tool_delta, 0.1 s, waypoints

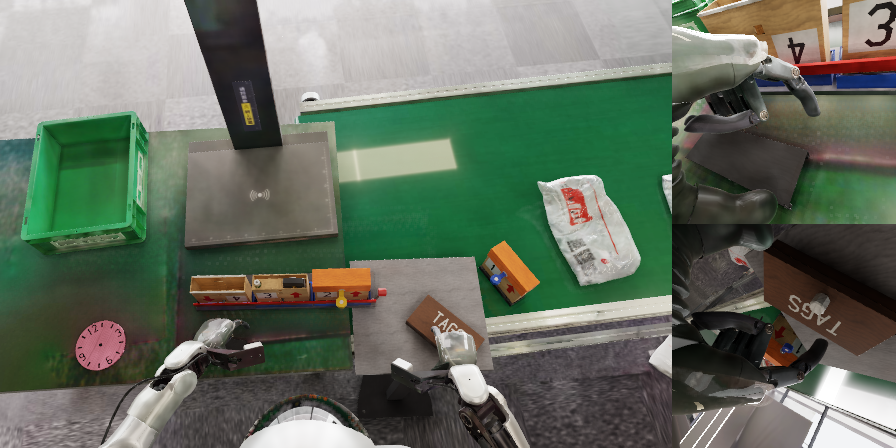R 241 1204 220, 8 100 3, -15 -2 99, 87, tips 23 96 127, 21 196 117, 2 108 56, -15 114 66, -36 110 60. L -255 1254 257, 32 94 -13, -22 -5 -97, 69, tips 22 -101 130, 23 -183 126, 2 -109 60, -15 -115 69, -37 -114 64. Camera 1300, -1 90 43, 100 1 0

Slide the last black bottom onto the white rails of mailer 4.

R499501500500500500504t500501499i500499501 L444517476508460491503t500500500i500502500m500500500
